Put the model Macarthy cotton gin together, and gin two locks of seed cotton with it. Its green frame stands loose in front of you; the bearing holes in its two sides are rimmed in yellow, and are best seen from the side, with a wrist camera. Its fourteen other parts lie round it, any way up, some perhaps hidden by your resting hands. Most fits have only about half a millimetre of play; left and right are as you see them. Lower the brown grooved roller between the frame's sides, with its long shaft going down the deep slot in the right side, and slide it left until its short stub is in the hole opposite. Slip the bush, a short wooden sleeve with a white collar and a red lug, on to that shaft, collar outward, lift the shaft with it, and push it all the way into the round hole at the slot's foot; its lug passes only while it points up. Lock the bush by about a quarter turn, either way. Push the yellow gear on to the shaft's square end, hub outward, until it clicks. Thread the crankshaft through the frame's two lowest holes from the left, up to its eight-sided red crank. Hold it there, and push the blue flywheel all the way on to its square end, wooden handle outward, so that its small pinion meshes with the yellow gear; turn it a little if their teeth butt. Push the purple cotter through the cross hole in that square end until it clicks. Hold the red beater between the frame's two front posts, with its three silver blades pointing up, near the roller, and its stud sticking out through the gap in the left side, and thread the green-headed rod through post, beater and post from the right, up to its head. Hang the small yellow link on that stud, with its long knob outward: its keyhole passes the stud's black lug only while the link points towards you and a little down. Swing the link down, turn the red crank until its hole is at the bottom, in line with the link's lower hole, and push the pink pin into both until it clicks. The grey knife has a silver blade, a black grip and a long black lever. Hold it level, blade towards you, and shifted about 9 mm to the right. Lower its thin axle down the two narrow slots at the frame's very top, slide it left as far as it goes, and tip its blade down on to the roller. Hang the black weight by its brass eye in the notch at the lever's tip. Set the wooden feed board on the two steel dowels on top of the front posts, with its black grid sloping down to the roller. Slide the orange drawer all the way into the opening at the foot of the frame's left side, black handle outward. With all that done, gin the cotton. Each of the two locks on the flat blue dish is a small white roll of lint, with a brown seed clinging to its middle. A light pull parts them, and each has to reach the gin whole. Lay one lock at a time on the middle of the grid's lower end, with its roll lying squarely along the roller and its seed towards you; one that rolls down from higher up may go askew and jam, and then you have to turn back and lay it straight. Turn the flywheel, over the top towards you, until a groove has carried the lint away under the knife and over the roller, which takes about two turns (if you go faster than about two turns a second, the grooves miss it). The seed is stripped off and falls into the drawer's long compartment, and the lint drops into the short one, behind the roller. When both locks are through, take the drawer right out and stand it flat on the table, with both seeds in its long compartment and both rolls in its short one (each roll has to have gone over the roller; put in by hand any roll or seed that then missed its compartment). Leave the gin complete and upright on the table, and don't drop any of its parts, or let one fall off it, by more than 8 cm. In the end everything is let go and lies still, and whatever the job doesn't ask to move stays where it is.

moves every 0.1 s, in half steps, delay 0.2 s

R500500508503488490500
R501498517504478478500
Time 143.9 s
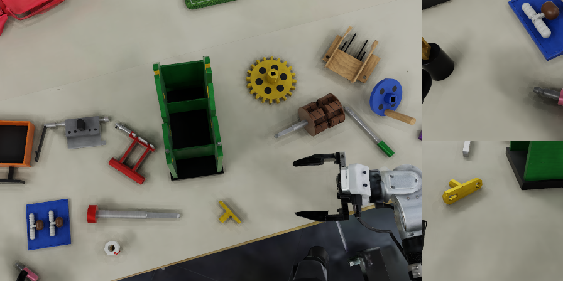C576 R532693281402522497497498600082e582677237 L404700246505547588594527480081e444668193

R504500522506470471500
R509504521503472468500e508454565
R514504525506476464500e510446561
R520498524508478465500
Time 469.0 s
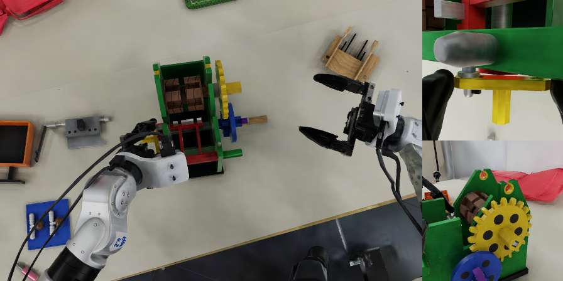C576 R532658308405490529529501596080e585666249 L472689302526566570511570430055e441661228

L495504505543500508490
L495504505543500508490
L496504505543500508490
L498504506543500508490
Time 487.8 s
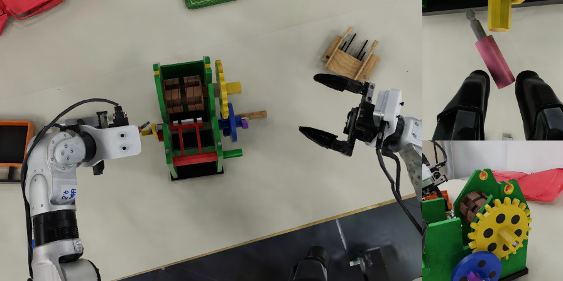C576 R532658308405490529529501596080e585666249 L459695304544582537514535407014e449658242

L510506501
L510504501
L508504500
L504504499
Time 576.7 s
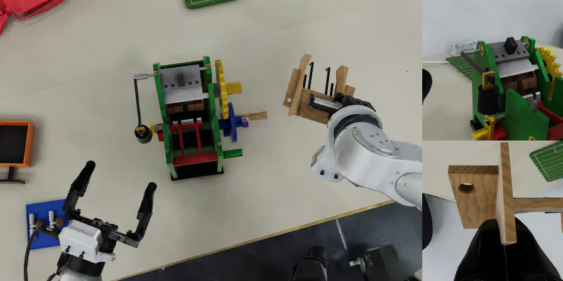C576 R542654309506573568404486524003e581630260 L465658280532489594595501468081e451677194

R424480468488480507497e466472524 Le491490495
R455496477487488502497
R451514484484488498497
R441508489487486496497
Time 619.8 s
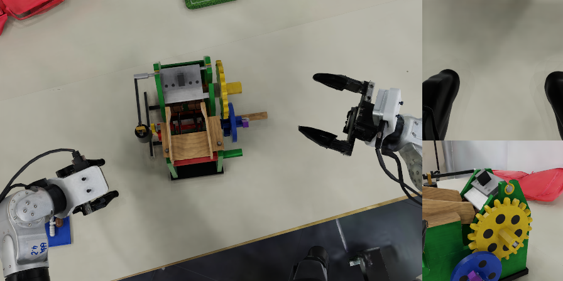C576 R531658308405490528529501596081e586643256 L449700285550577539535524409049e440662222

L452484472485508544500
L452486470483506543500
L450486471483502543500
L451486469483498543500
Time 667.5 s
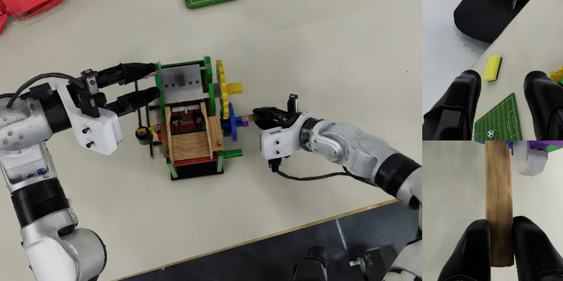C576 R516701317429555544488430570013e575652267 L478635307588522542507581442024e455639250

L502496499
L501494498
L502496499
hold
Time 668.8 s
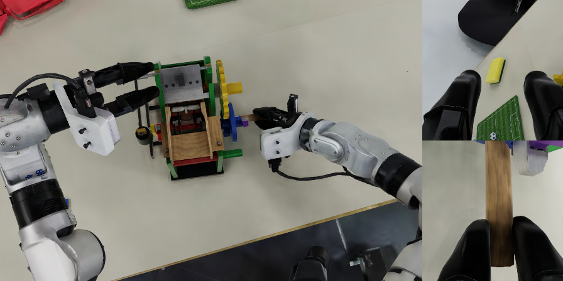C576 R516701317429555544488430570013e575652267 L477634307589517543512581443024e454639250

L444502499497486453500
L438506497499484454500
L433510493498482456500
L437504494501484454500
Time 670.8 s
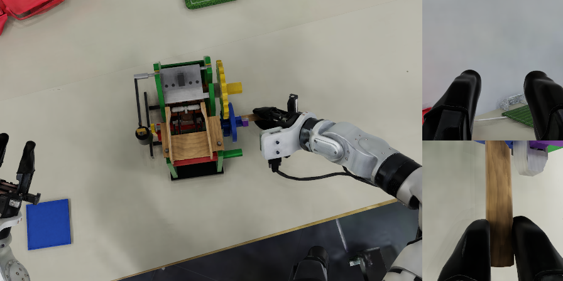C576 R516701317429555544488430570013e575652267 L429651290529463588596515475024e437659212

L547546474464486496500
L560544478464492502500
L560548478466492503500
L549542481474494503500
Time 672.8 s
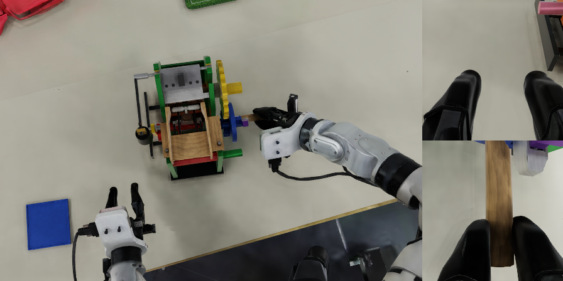C576 R516701317429555544488430570013e575652267 L458696281482533593598498519024e441667203

L530522517496502507500
L522518510496502505500
L518514509498502506500
L515510506498502506500
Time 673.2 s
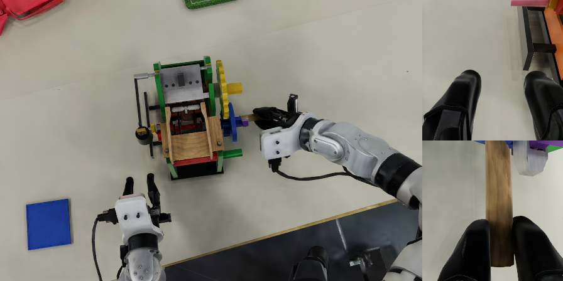C576 R516701317429555544488430570013e575652267 L466699287485534593599498517024e444673208

L515508506
L513508504
L511506505501502504500
L511504505
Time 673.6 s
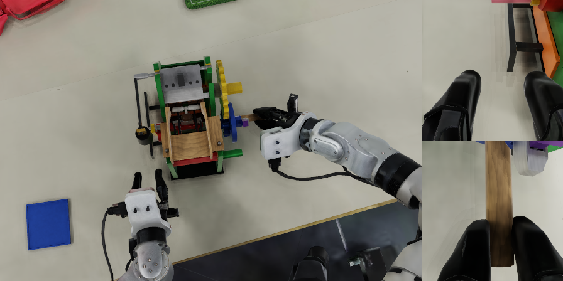C576 R516701317429555544488430570013e575652267 L468700289486535593599498516024e446675211

L511504505
L508504500
L501504496
L499502496
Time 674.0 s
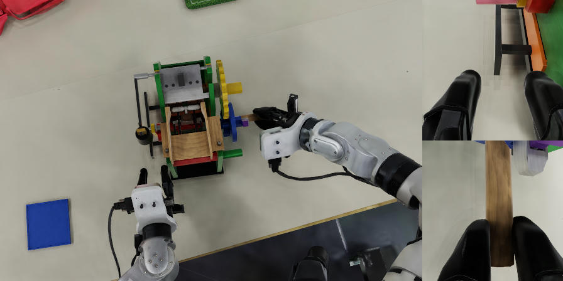C576 R516701317429555544488430570013e575652267 L471701290486535593599499515024e447677212

L499500496
L499500496
L499500496
L499502496
hold
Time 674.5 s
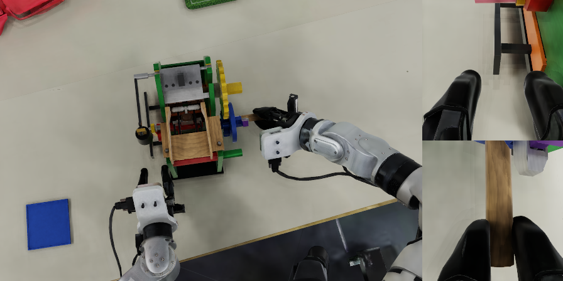C576 R516701317429555544488430570013e575652267 L470701290486534593599500515024e447677212

hold
hold
hold
R501498504
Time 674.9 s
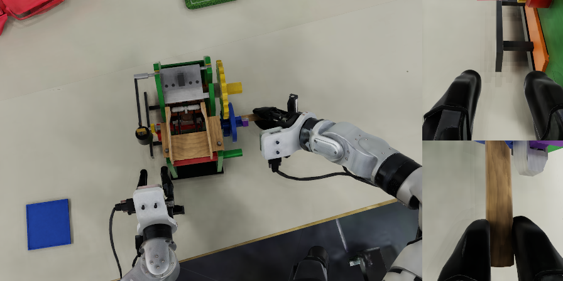C576 R516701317429555544488430570013e575652267 L470701290485534593599501515024e447677212

R499494510
R497488518
R494482521
R496472520
R495464517
R495458509
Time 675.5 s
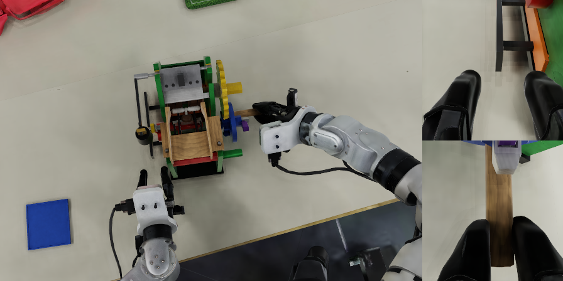C576 R516699320429556543487430570013e574651268 L470701290485534593599501515024e447677212

R499456504
R500456492
R501460484
R503466476
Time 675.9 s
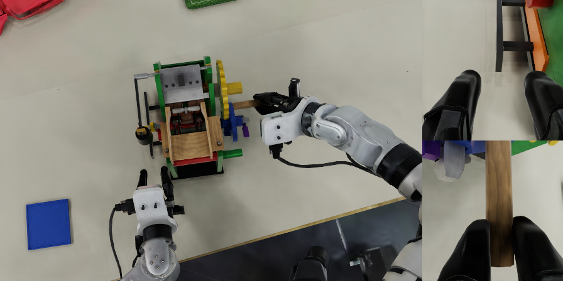C576 R516692321429556544488430570013e575648268 L470701290485534593599500515024e447677212

R502474470
R502482463
R503488461
R503498461
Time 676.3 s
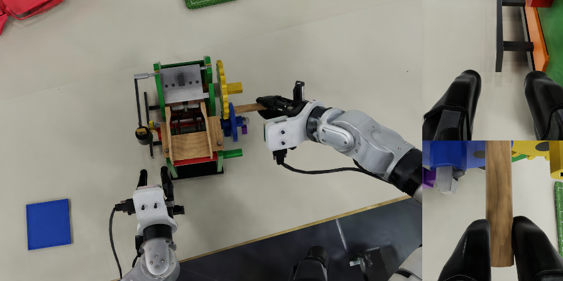C576 R517688317429556544488430570013e578645265 L470701290485534593599500515024e447677212

R503508461
R504516466
R503524468
R501532473
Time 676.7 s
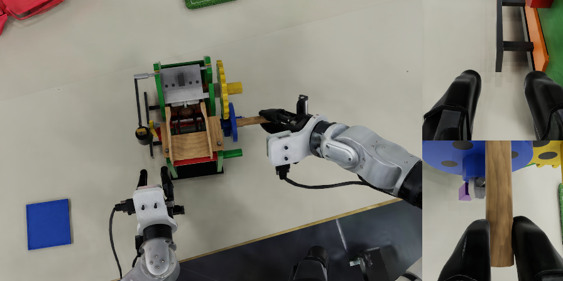C576 R518688311430556544489430570013e581643262 L470701290485534593599500515024e447677212

R500538477
R499542487
R500546494
R498542506
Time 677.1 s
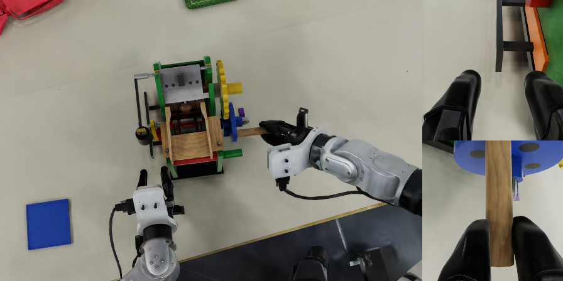C576 R518693307429555544489430570013e582645262 L470701290485534593599500515024e447677212

R498538516
R497532524
R498524530
R496514534
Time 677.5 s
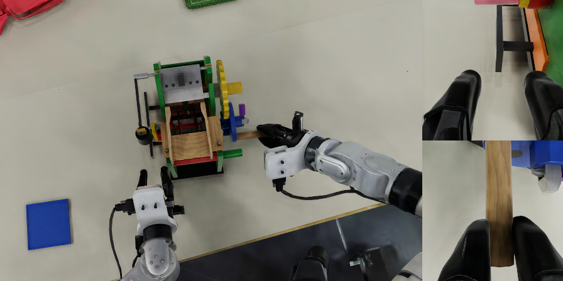C576 R518700309429556544489430571013e580648264 L470701290485534593599500515024e447677212

R496508536
R497504524
R500498521
R499494518
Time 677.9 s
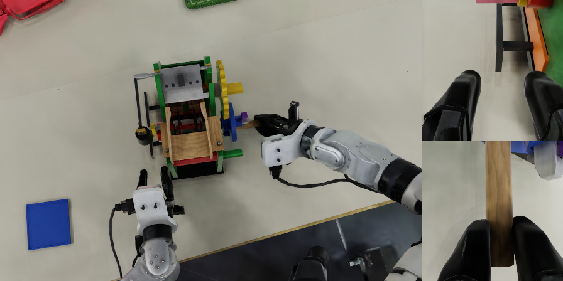C576 R517702315429555544489430570013e577652266 L470701290485534593599500515024e447677212

R496492522
R496494513
R496488515
R494478519
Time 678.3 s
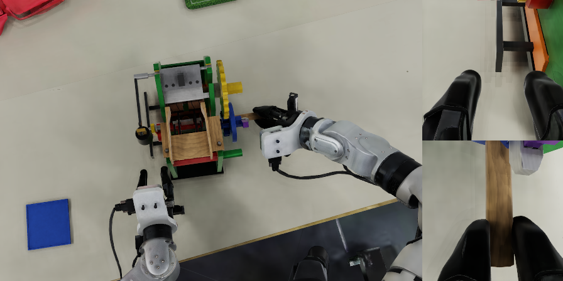C576 R516701318429555543488429570013e575652267 L470701290485534593599500515024e447677212

R496480515
R498490508
R497496503
R498496501
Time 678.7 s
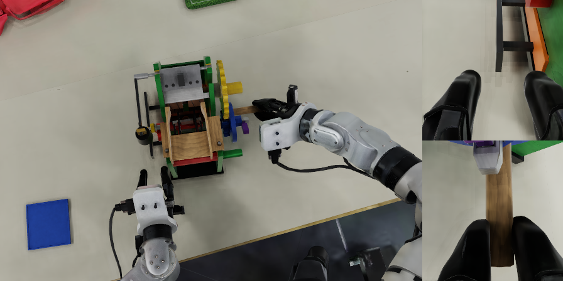C576 R516699320429556543487430570013e574652268 L470701290485534593599500515024e447677212

R499496502
R498496501
R499496504
R499496502
R499496502
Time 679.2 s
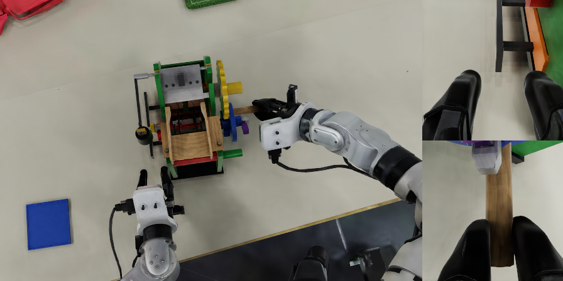C576 R516699320429556543487430570013e574652268 L470701290485534593599500515024e447677212

hold
hold
hold
R499484504
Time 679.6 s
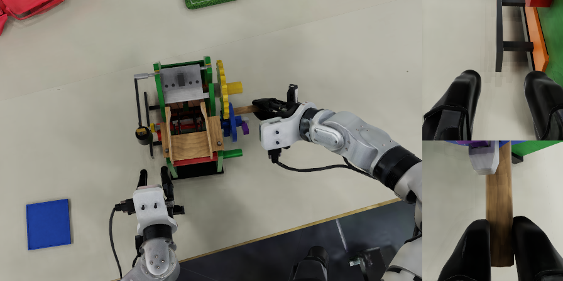C576 R516698320429556543488430571013e574651268 L470701290485534593599500515024e447677212

R498472508
R501464504
R503464497
R502462486
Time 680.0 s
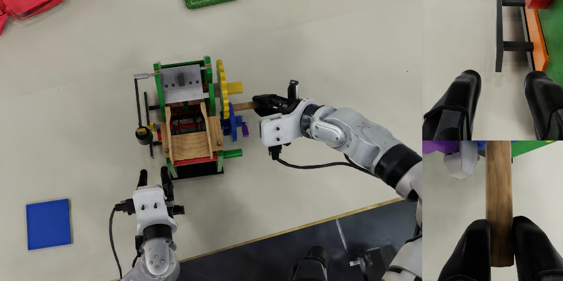C576 R516695321429555543488430570013e574650268 L470701290485534593599500515024e447677212

R504466480
R506474473
R503478468
R503488461
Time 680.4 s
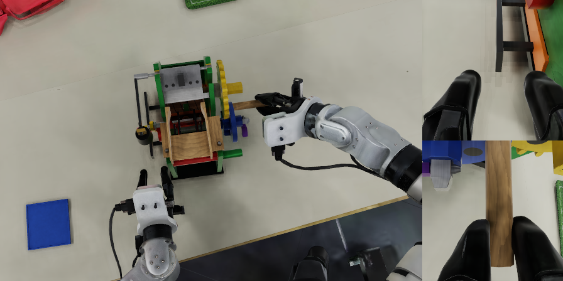C576 R516689318429556543488430570013e577646266 L470701290485534593599500515024e447677212

R503494459
R503504459
R505512462
R504522466
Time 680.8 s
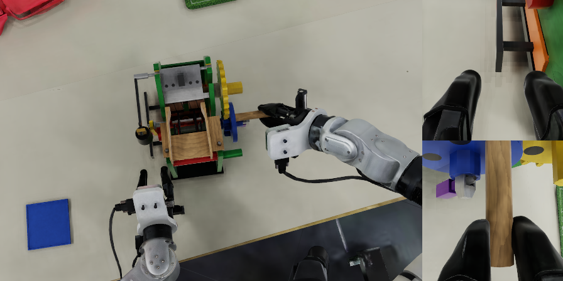C576 R517687312430556544488430570013e581643263 L470701290485534593599500515024e447677212

R503530468
R503538474
R503548476497494497490
R502554486497496495490
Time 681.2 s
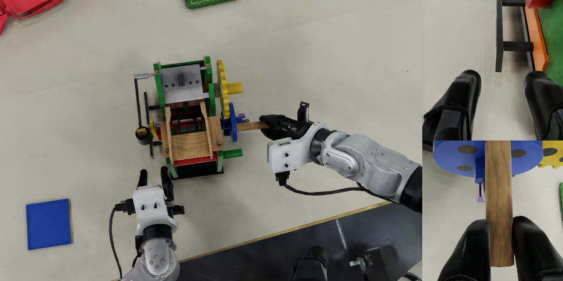C576 R518690309429554546491429569013e582643262 L470701290485534593599500515024e447677212

R500558494495496495490
R498552508
R497538518
R497528524
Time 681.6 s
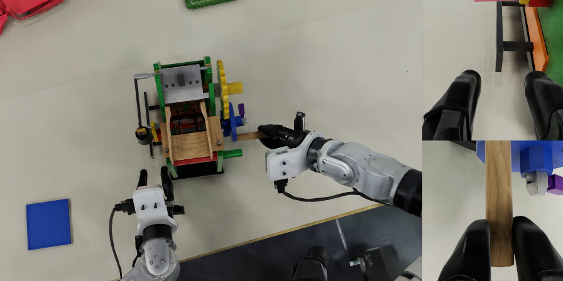C576 R518697307429556543489431571013e581646263 L470701290485534593599500515024e447677212

R496522530
R496512534
R496506536
R497496532
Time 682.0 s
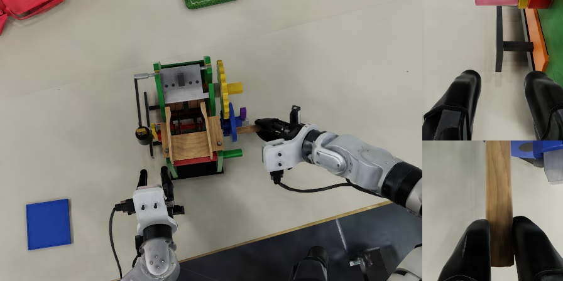C576 R517702313429556544489431571013e578650265 L470701290485534593599500515024e447677212

R499492527
R499494516
R499490512
R497484510
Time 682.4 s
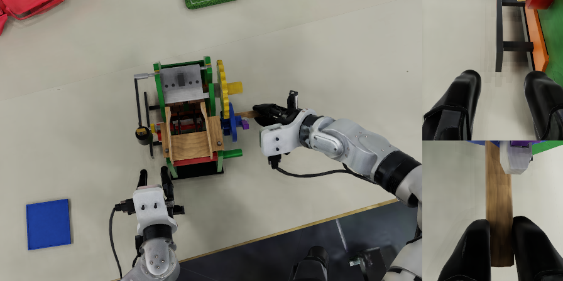C576 R516700319429555544488430570013e575652268 L470701290485534593599500515024e447677212

R498482508
R499484504
R501490502
R502496501
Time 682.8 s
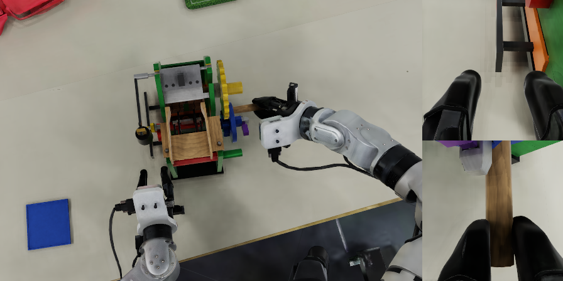C576 R516697321429556543488430570013e574651268 L470701290485534593599500515024e447677212

hold
hold
R502500501500500500521
R502500501500500500521
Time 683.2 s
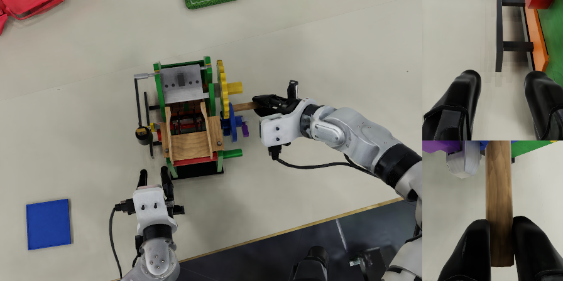C576 R516696321429556543488430571013e574650268 L470701290485534593599500515024e447677212

R502502499500500500516
R501506496
R501506496
R502506499
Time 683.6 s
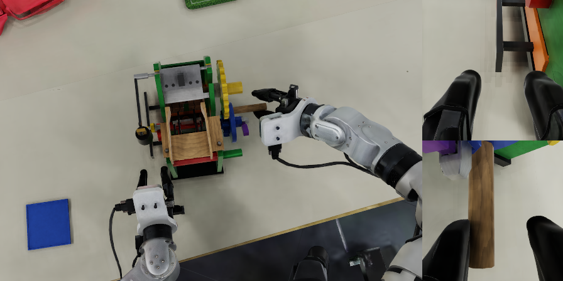C576 R516695321429555543488430570033e574650268 L470701290485534593599500515024e447677212

R503506497
R520492487 L498504516
R531480480 L496508528
R525478478 L494510529500502500500
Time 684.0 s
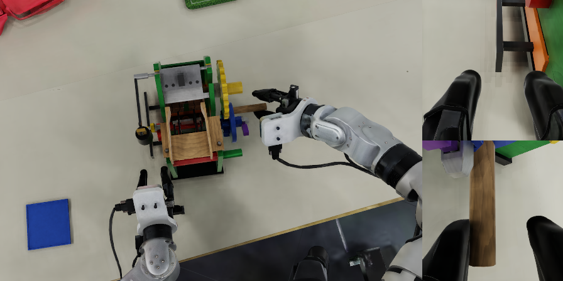C576 R516696321429555543488430570033e575650268 L470701290485534593599500516024e447677212

R515482477 L493512525
R516482482 L493510523
R515482484 L496506522
R510486486 L494504519
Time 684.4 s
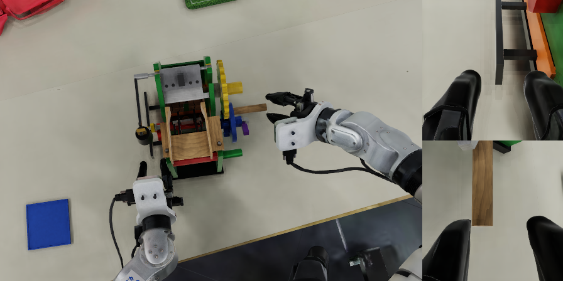C576 R522692318430556544488430570033e579646265 L470703294486534593599501514024e448678215

R508488488 L496504515
R507490490 L496502513
R502494492 L496502515
R499498496 L497502518
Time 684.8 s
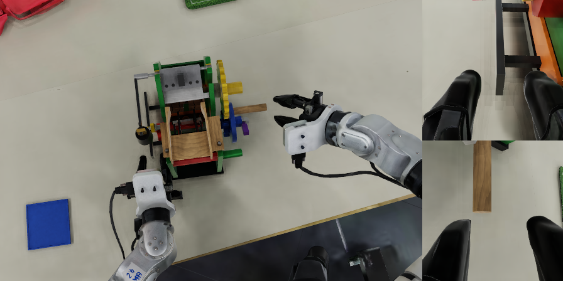C576 R525690316429556544488430570033e581644263 L469704297486534593599501514024e449678217

L496502520
L496500513
L498498508
L498498506
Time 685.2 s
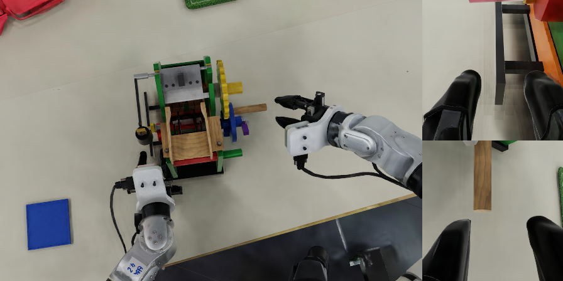C576 R525689316429556544488430570033e582644262 L469705299486534593599501514024e450679218

L499496504
L499496504
L499494504
L499496504
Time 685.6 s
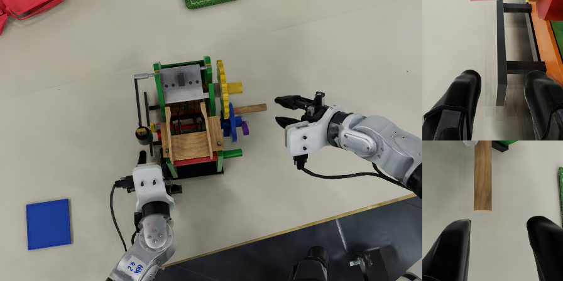C576 R525689316429556543488430570033e582644262 L469705299486534593599501515024e450679219

hold
hold
hold
hold
